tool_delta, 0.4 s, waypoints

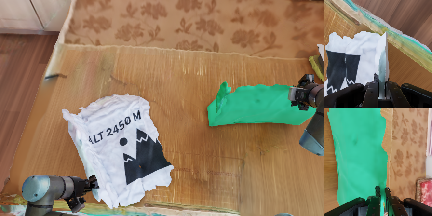R 504 850 574, 5 74 67, 6 -67 74, 9. L -267 1104 278, 37 90 23, -78 44 -45, 10. Camera 1257, 0 86 50, 100 0 0

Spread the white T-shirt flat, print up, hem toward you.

R500477483506500501491 L490515498500501500490
